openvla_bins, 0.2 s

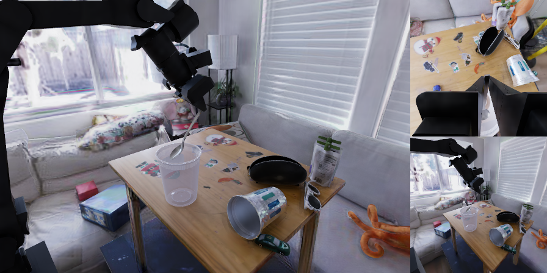R -9 -73 564, 52 66 54, 43 35 -84, 5. Camera 402, -1 -92 -39

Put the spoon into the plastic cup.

125 133 129 131 130 122 0
